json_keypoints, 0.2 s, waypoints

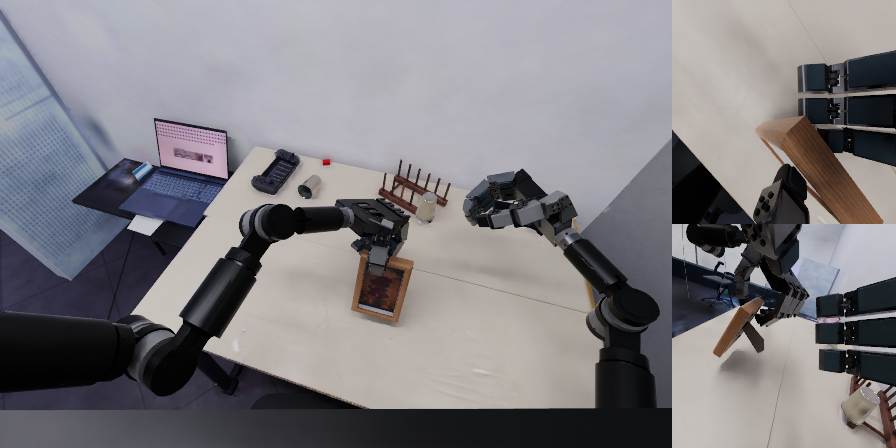R 510 -310 295, -21 86 -46, -85 7 53, 51, tips -112 -62 133, -114 -119 136, -90 -137 134, -67 -158 127. L 456 -102 175, -44 20 -87, 85 -22 -48, 14, tips -112 69 129, -105 107 119, -67 107 118, -43 123 111. Base. Camera 40 1 812, 65 -1 -76, 0 -100 1
{"right": {"points": [535.7, -414.2, 349.7, 540.5, -313.0, 276.3, 480.4, -307.9, 313.7], "thumb": [-111.6, -61.6, 133.3], "index": [-114.2, -118.6, 136.1], "middle": [-89.7, -137.4, 134.2], "ring": [-67.4, -157.8, 127.4]}, "left": {"points": [509.7, -126.5, 280.2, 470.7, -105.7, 167.4, 442.2, -98.2, 183.6], "thumb": [-111.5, 68.6, 128.5], "index": [-105.4, 106.7, 118.7], "middle": [-67.4, 107.4, 117.5], "ring": [-42.9, 122.7, 110.8]}, "base": [0.0, 0.0, 0.000]}

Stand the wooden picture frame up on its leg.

{"right": {"points": [535.8, -414.4, 349.6, 540.2, -313.2, 276.3, 480.8, -308.1, 313.4], "thumb": [-112.0, -61.6, 133.2], "index": [-114.9, -119.5, 136.3], "middle": [-90.0, -137.8, 134.2]}, "left": {"points": [516.7, -124.5, 274.1, 473.7, -103.4, 162.9, 446.7, -97.2, 179.2], "index": [-105.5, 106.8, 118.4], "middle": [-67.4, 107.4, 117.3], "ring": [-43.4, 123.4, 111.1]}}
